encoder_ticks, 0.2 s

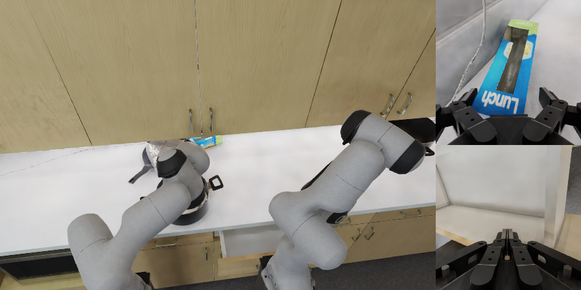R joints -63 35 9 -157 10 158 -106, 136 -418 -48, -20 54 -81, -12 -84 -53, 1. L joints 120 -81 -120 -86 -134 118 60, 743 -6 52, 42 -64 -65, -84 -54 -1, 85. Camera -373 10 1149, 70 -9 -71, -13 -99 0
1331,2447,2154,259,2161,3841,846,1,3410,1127,688,1075,520,3386,2735,85

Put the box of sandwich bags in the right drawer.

1334,2448,2149,260,2158,3843,847,0,3375,1163,680,1000,504,3365,2774,85
